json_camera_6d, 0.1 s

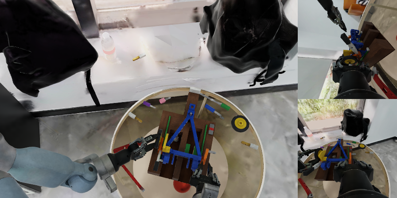R 194 223 1024, 19 -40 90, 97 23 -10, 21. L 33 147 1092, 87 -41 29, -4 53 85, 72. Camera 1232, 0 -40 -92
{"right": {"position": [0.194, 0.223, 1.024], "rotation": [0.168, -0.887, -0.430, 0.967, 0.233, -0.103], "gripper": 0.021}, "left": {"position": [0.033, 0.147, 1.092], "rotation": [0.498, 0.748, -0.440, -0.040, 0.526, 0.850], "gripper": 0.072}}

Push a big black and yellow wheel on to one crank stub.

{"right": {"position": [0.193, 0.224, 1.017], "rotation": [0.167, -0.886, -0.433, 0.966, 0.234, -0.106], "gripper": 0.022}, "left": {"position": [0.033, 0.147, 1.092], "rotation": [0.499, 0.747, -0.440, -0.039, 0.526, 0.849], "gripper": 0.067}}
